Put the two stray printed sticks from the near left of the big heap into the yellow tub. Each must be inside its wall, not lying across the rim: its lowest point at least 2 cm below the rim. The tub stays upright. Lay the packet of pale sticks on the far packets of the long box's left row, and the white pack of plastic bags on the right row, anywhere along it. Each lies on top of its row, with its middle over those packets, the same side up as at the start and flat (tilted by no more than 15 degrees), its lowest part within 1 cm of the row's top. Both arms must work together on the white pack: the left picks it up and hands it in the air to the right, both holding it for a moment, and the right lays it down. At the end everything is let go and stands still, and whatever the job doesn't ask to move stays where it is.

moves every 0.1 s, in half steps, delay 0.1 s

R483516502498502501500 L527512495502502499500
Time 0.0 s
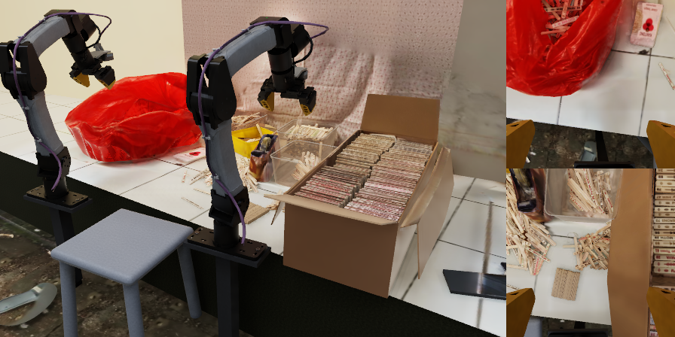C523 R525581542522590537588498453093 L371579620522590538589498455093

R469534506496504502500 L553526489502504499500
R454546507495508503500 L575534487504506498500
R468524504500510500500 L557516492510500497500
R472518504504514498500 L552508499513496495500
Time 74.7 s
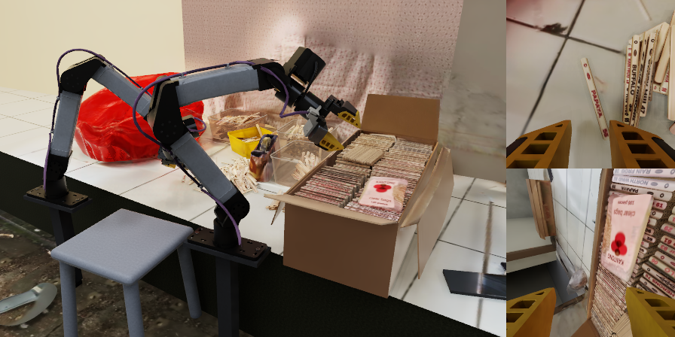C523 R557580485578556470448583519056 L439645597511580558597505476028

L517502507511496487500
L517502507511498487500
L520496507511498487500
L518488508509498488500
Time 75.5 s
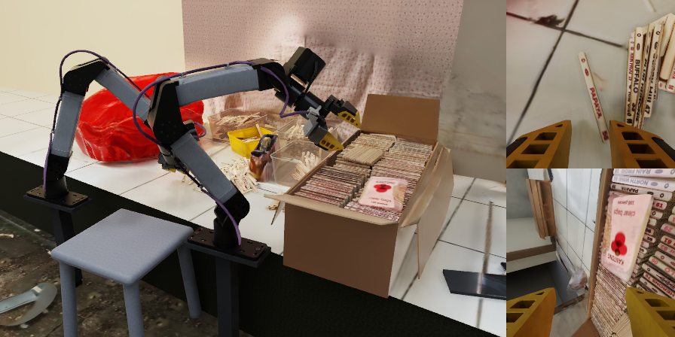C523 R557580485578556470448583519056 L439648597511580559597505476028

L516482509509498488500
L516482509509498488500
L516482509509498488500
L516482509509498488500
L514484508508498489500
L512484505507498492500
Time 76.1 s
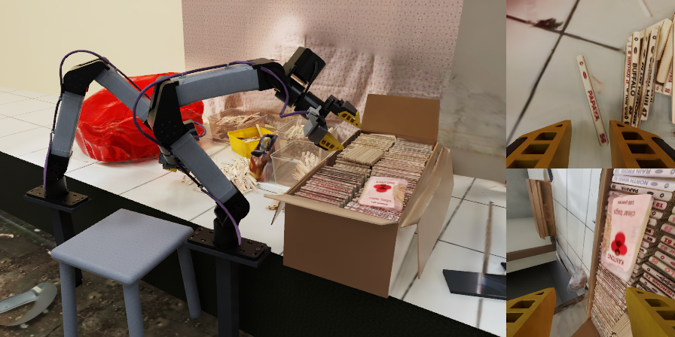C523 R557580485578556470448583519056 L440647597513579560597502476028

L508488502503498494500
L505488502
L505490502
L504490500
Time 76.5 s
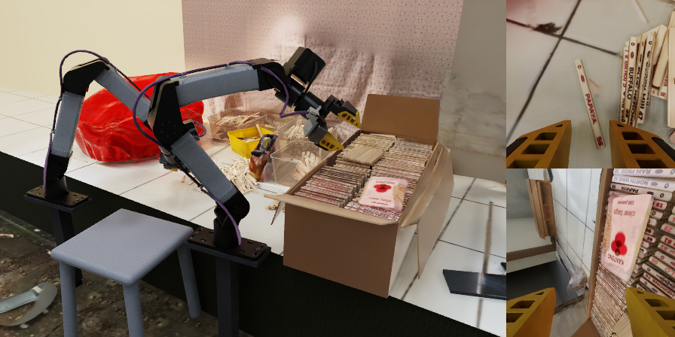C523 R557580485578556470448583519056 L440647598513578561597501477028

L505490502
L504490503
L504490500
L504490500
L504490500
L503490501
L503490501
L503490501
L504490500
L503500496
L503508494
L502514492
L502512495
L502516495
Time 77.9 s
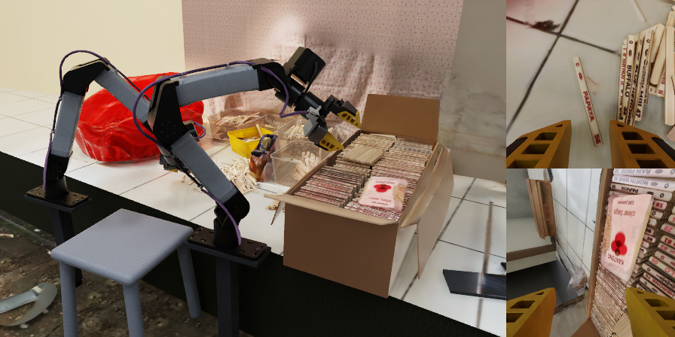C523 R557580485578556470448583519056 L441648596515577562597500477028

L500520496
L499526494
L496528493
L497526495
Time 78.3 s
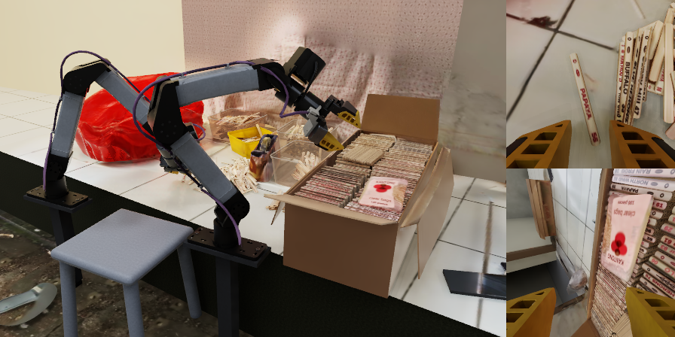C523 R557580485578556470448583519056 L441650596515577562597499477028

L498518496
L499512498
L498510501
L497510499
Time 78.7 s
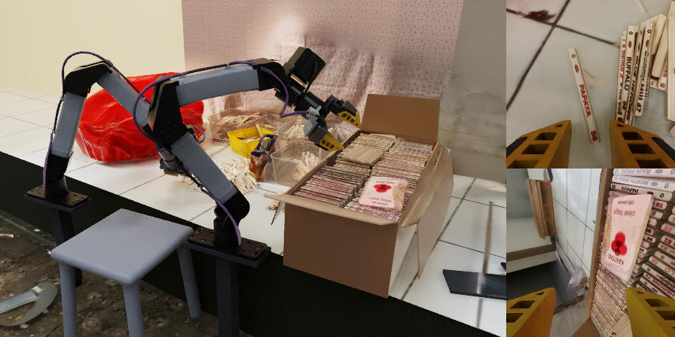C523 R557580485578556470448583519056 L441651595515577562597499477028

L497510499
L497510499
L497510499
L497512499
L497510499
L498506501
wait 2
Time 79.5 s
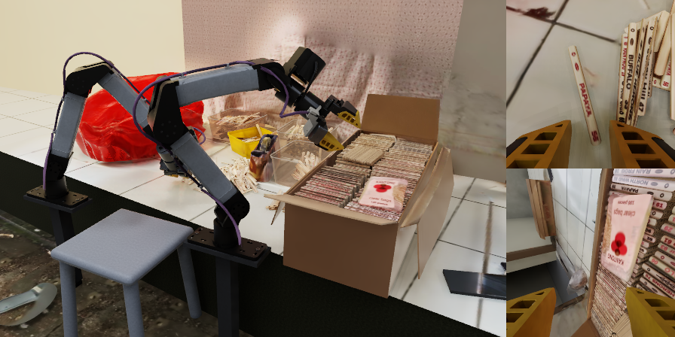C523 R557580485578556470448583519056 L441652595515577562597500477028

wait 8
L500510500
L500518500
L498526501
L499528503
L497524499499502503500
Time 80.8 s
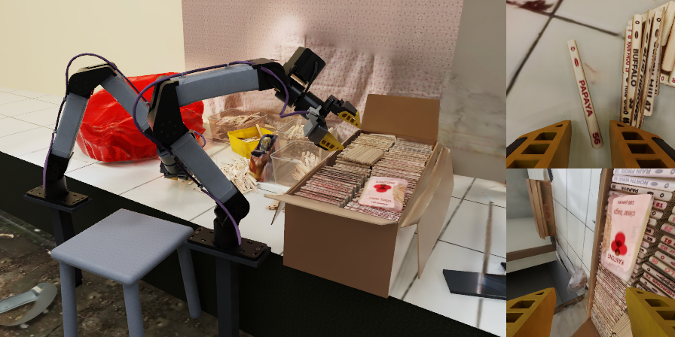C523 R557580485578556470448583519056 L441655595514577562597501477028

L494528494496502505500
L491530491492502507500
L486534487490504508500
L482536485488504511500
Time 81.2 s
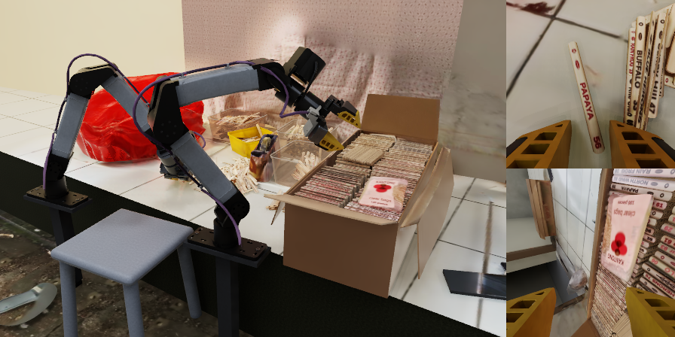C523 R557580485578556470448583519056 L441655596514576563597501478028

L479540482486504512500
L477542478484506516500
L474544478484506516500
L476544477484506516472
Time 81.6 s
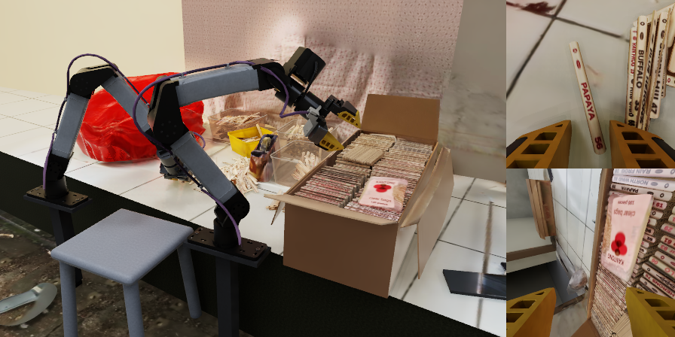C523 R557580485578556470448583519056 L440655596514576564597501478028

L476542477483504514472
L472542479484504516490
L472542479482504517493
L472542479482506517493
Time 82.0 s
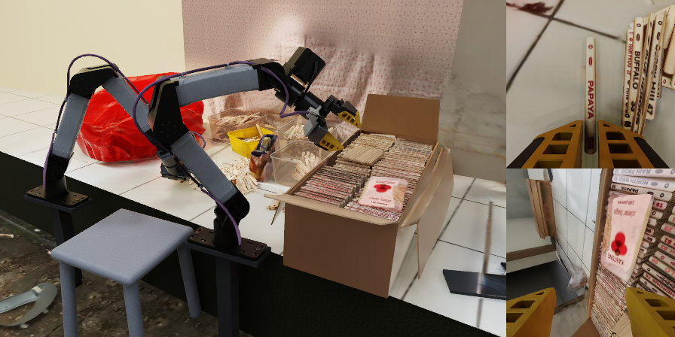C523 R557580485578556470448583519056 L441655596515576564597499478008

L472542479482506517493
L472542479482506517493
L472542479482504517493
L471542477482504517493
L471542477482504517493
L472542479482506517493
L472542479482506517493
L471542477482506517493
L472542479482504517493
L483498489487514514493
L491454500494524510493
L502414512498532505493
L515374524504538498493
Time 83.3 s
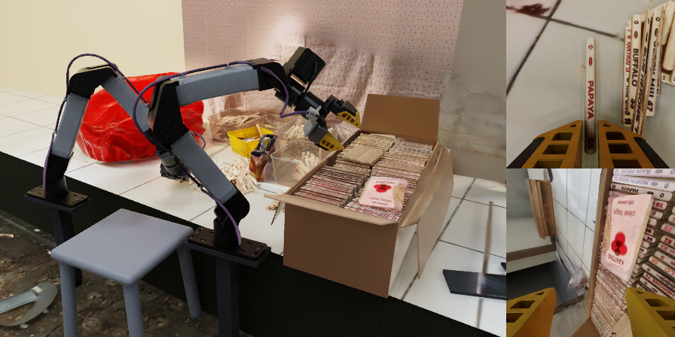C523 R557580485578556470448583519056 L440653596516576563596504471008

L538358550508540489493
L552366565512542489493
L563400573512542489493
L574416573510540485493
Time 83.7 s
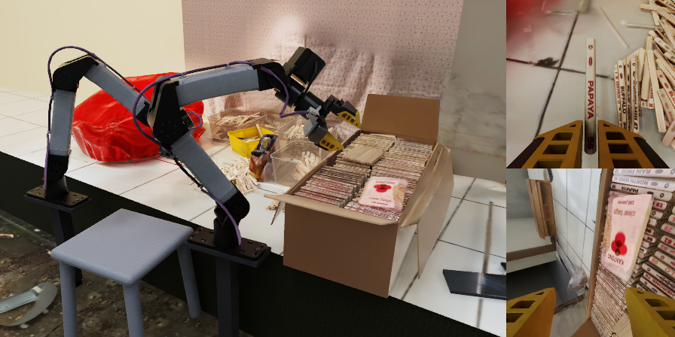C523 R557580485578556470448583519056 L443638606525573564591504459008

L580422571510540481493
L572434548508534482493
L573444551508532482493
L576456556508534482493
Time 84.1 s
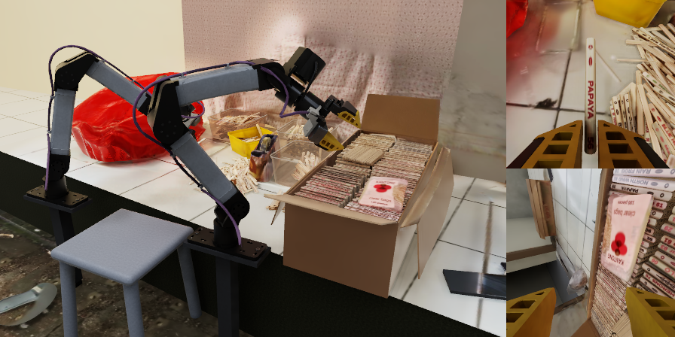C523 R557580485578556470448583519056 L448631616535569564586503449008

L582456571510534481493
L568454558508528482493
L573446558509530479493
L578442560511532478493
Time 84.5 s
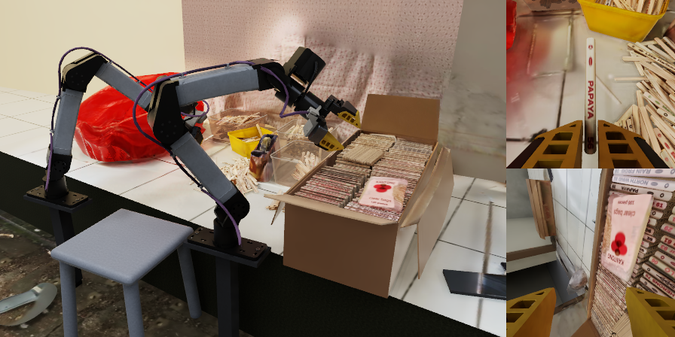C523 R557580485578556470448583519056 L453632626541567562582503443008

L585440572513536477493
L568446558511530478493
L566444558512530480493
L571442559514532479493
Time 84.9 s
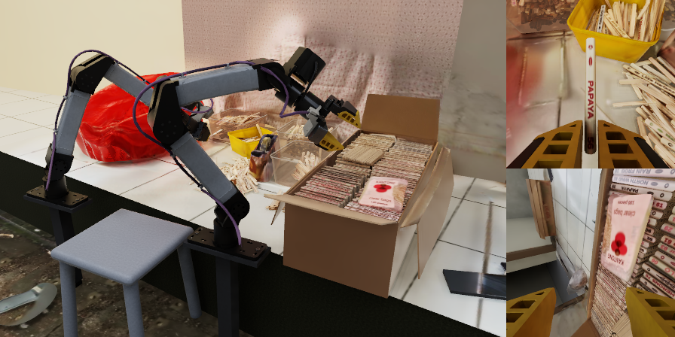C523 R557580485578556470448583519056 L459630635548564560578502437008

L583438573514536476493
L567442557513530477493
L567444557514532479493
L575446555515534478493
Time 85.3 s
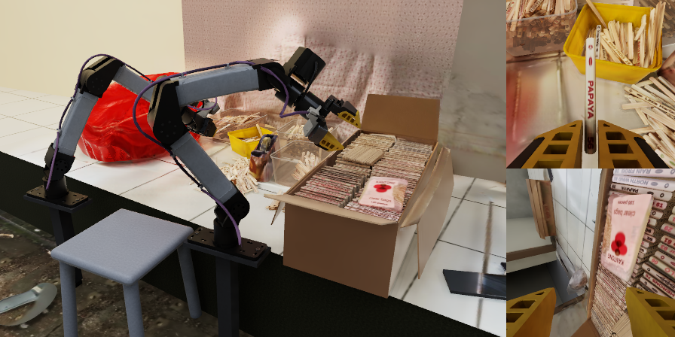C523 R557580485578556470448583519056 L465629645555560558572501431008

L587444567517536477493
L568448549515532481493
L567452548511526483493
L576456547510522485493
